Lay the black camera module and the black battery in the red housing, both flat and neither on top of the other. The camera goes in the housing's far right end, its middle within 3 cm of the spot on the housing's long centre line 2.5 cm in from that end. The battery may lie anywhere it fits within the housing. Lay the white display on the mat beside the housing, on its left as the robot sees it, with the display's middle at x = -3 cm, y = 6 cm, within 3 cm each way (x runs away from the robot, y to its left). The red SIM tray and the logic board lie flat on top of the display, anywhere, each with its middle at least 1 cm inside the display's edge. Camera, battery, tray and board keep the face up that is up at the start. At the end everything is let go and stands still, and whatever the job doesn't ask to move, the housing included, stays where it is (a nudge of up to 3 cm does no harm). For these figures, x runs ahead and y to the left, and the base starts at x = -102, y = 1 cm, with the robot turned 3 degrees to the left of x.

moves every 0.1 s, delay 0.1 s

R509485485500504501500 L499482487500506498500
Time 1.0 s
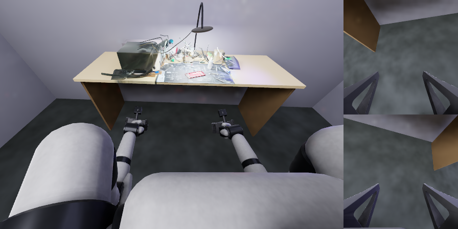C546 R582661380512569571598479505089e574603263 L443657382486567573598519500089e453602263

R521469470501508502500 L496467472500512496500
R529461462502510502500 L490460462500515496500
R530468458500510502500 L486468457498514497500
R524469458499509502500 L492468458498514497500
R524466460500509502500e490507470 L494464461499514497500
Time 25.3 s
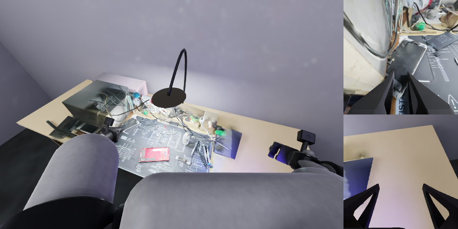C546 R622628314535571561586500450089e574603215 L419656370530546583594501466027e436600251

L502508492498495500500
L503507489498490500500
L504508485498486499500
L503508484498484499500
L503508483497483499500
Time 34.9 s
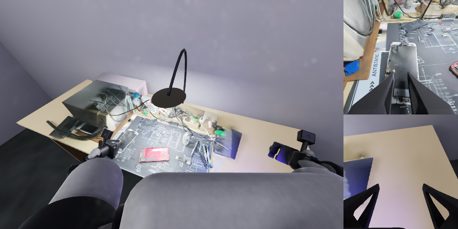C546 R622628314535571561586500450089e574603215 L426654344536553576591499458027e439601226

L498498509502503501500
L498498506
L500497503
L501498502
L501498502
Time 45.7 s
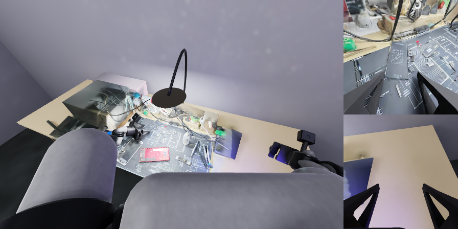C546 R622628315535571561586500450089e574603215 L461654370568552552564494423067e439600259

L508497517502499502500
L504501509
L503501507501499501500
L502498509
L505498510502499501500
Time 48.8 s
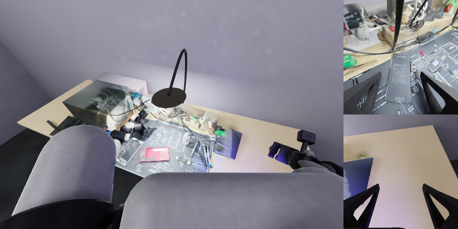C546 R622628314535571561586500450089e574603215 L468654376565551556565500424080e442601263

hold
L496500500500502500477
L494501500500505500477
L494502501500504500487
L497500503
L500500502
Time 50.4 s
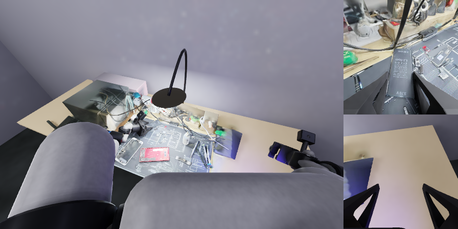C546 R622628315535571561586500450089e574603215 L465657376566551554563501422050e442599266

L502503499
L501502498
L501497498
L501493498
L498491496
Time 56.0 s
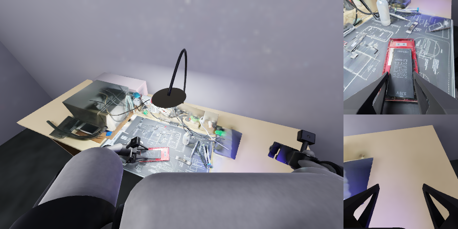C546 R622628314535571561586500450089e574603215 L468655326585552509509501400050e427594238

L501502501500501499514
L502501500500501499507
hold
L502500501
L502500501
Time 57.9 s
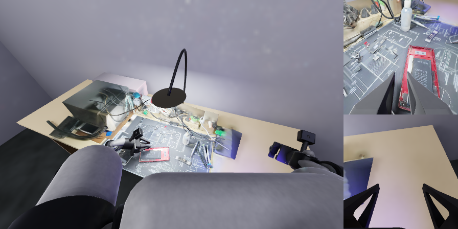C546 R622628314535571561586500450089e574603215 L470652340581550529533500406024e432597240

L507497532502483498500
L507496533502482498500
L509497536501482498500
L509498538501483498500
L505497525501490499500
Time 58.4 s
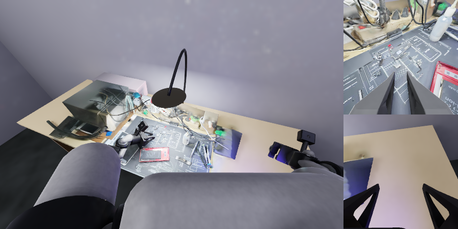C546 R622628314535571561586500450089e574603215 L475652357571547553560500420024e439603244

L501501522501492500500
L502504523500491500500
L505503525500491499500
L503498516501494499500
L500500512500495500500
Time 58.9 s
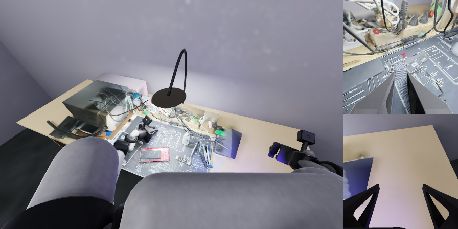C546 R622628314535571561586500450089e574603215 L476653367564546562569501428024e446605250

L500502512500496500500
L502502513500496499500
L501500511500496499500
L501500509500497500500
L500501508500497500500
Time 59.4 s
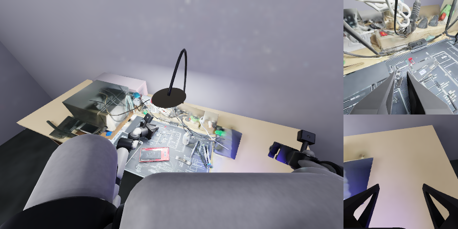C546 R622628314535571561586500450089e574603215 L477654372561546565573500432024e449606254

L500501508
L501501507500497500500
L500500506
L500500503
hold
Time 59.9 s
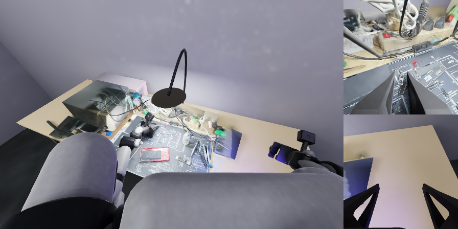C546 R622628314535571561586500450089e574603215 L477654375559545567575500434024e450606256

hold
hold
L501503500500502500500
L503506500500504500500
L503505500500503500500
L502500500
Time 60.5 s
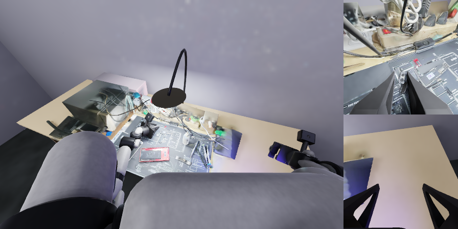C546 R622628314535571561586500450089e574603215 L477657375559546566574500433024e450606257

L501500499
L501502499
L501501499501501500475
L501501498500501500475
L500501498500501500488
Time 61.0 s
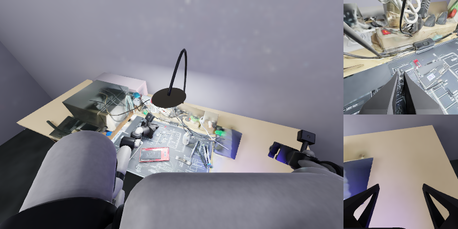C546 R622628314535571561586500450089e574603215 L477657375560546566574500433010e450606258

L500501498500501500490
L500501498500501500490
L500501498500501500490
L499501498
hold
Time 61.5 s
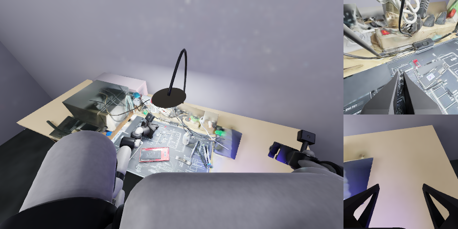C546 R622628314535571561586500450089e574603215 L478657375560545566574500432010e450606258

L499495500
L500489500
L500490500
L500494500
L499498499
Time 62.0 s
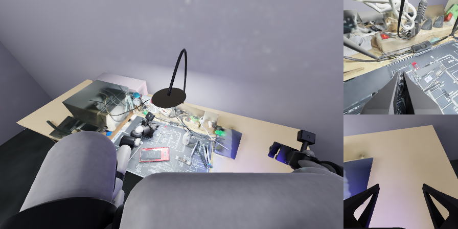C546 R622628314535571561586500450089e574603215 L478654375561545565573501432010e450606257

L499499499
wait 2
L499498500
L499497500
L500497501
hold
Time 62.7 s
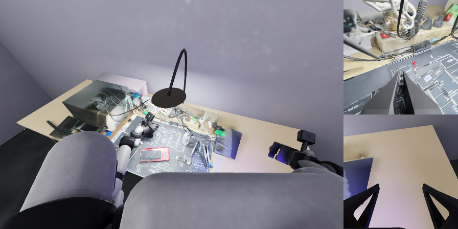C546 R622628314535571561586500450089e574603215 L478654375561545565573501432010e449606256

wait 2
L504497486499502500490
L509493472499505501490
L510495471499506501490
L510500469498507501490
L512498467499508501490
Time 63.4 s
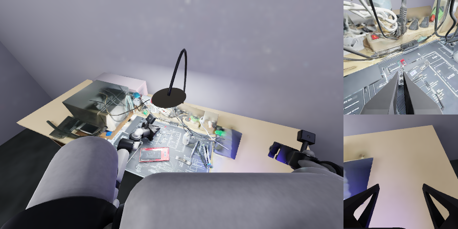C546 R622628314535571561586500450089e574603215 L481652365565547560568500427010e446606248

L512497467499508501490
L511500466498509501490
L511500464499510502490
L512499464499510502490
L513500463499510502490
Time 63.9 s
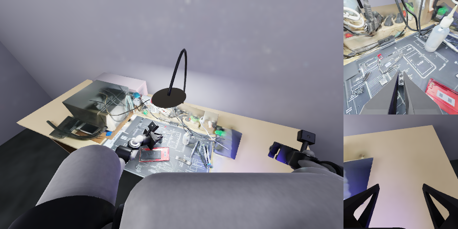C546 R622628314535571561586500450089e574603215 L487651348572550549556500417010e441604238

L512500467500509501490
L510500472500508501490
L508500478500506501490
L507499483501505501490
L506500486501504500490
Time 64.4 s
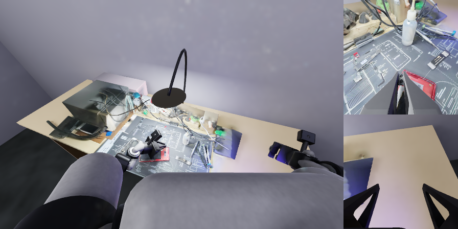C546 R622628314535571561586500450089e574603215 L492652335576551540546500411010e438601231

L505501488500503500490
L504500490
L504499492501502501490
L503500492e494495498
L503500493501502501490e493495499
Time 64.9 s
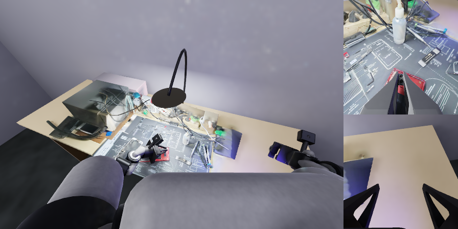C546 R622628314535571561586500450089e574603215 L493653330577552537543499410010e437600228

L504499493
L506499494501502499490
L505498496
L504498498
L503499499
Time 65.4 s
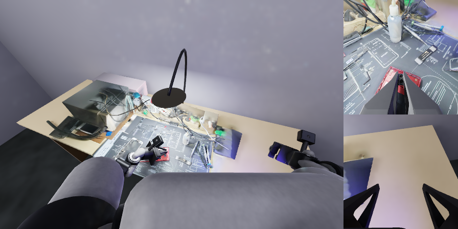C546 R622628314535571561586500450089e574603215 L493653329577553536542500409010e435599228

L503499499
L503499499
L502499500
hold
hold
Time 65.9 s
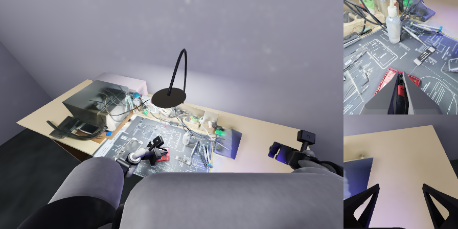C546 R622628314535571561586500450089e574603215 L494653328578552535541500409010e435599228

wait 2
L500502500
L501505500500501500490
L501507500
L500504502
L499502503
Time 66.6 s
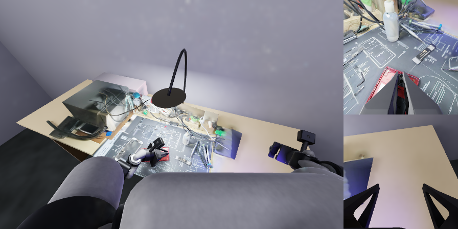C546 R622628314535571561586500450089e574603215 L494655328578552534540500408010e435599228

L499502502
L500502501
L501501501500501500514
L500500502500500500511
L499499502501500500509
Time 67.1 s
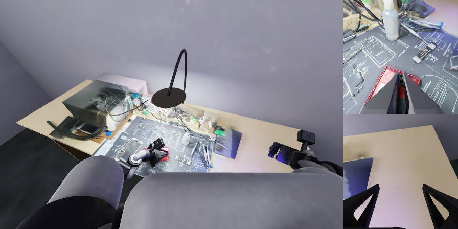C546 R622628314535571561586500450089e574603215 L494656328578552534540500408020e436599229

L499499502
hold
hold
hold
hold
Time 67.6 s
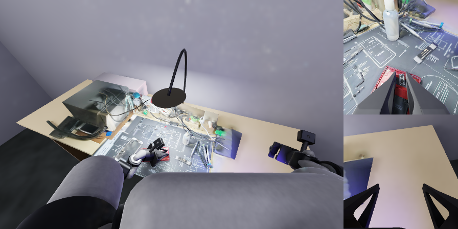C546 R622628314535571561586500450089e574603215 L494656328578552535540500408020e436599229

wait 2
L500493500
L500486500
L499484514500494500500
L498490524499489499500
L497495530500484499500
L499495529501482498500
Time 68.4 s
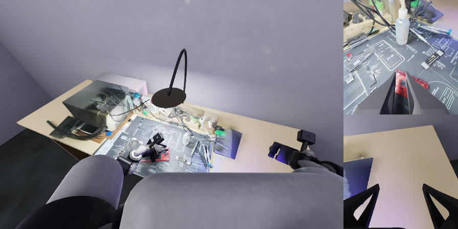C546 R622628314535571561586500450089e574603215 L493651337574551545551501414020e439601230

L499499526500481498500
L499500525500481498500
L498500527501481499500
L498500528501481499500
L498501530500481498500
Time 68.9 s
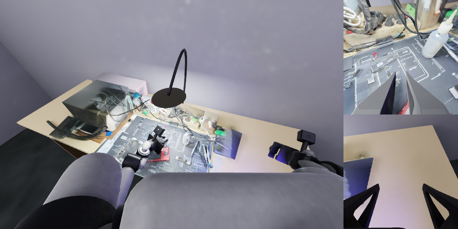C546 R622628314535571561586500450089e574603215 L492651350556548568577501436020e450607233

L497501532500481498500
L497502534501483499500
L498502531501486499500
L499502526500489499500
L500500515500494499500
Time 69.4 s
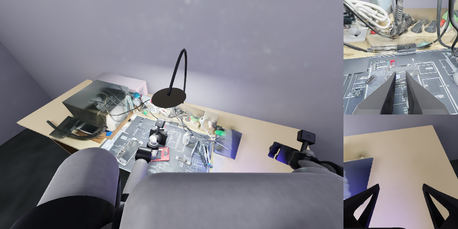C546 R622628314535571561586500450089e574603215 L490653366536547581591500459020e462611241

L501501511500495499500
L499503511500495500500
L500503512500495500500e505499512
L501499512501496499500
L501498510501497499500
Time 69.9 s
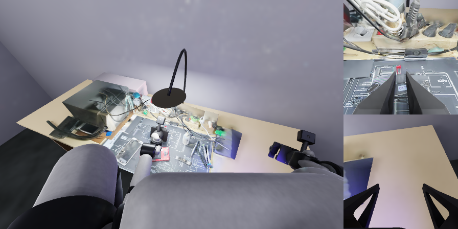C546 R622628314535571561586500450089e574603215 L489655371530547583594500466020e466611246

L501499508500497499500
L500499508500497499500
L500499508500497499500
L499500506
L500499503
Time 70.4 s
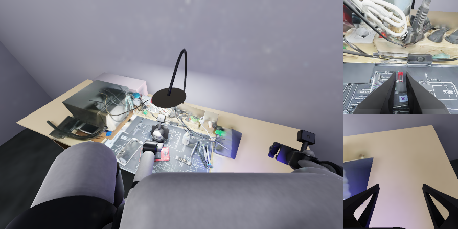C546 R622628314535571561586500450089e574603215 L490655375527547584595499470020e468611249

hold
hold
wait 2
L500502501
L500505501501501500500
L500506500
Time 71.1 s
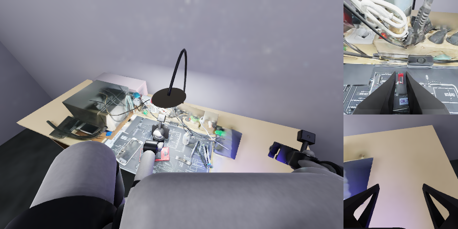C546 R622628314535571561586500450089e574603215 L490656375527546585595499470020e468611250

L499504499
L497502499
L497503499
L498503499499501500480
L498502499499501500480
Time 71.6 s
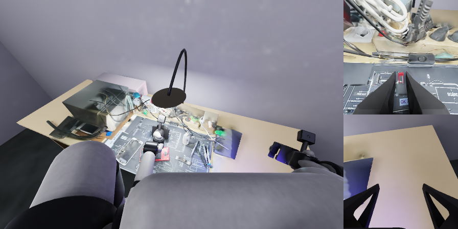C546 R622628314535571561586500450089e574603215 L490657375527545585595499470009e468611250

L498502499499500501491
L498502499499500501490
L499502499499500500490
L499502499
L499501499
L499495499
L499489499
L500490499
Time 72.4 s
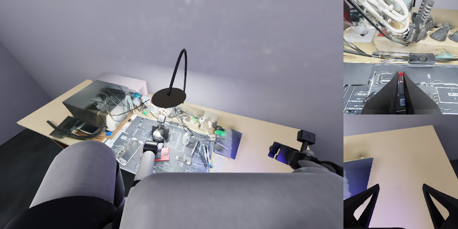C546 R622628314535571561586500450089e574603215 L489655376527546585595499470010e468611251

L502495499
L502501498
L501501498
L502500498
L502500498
L501501498
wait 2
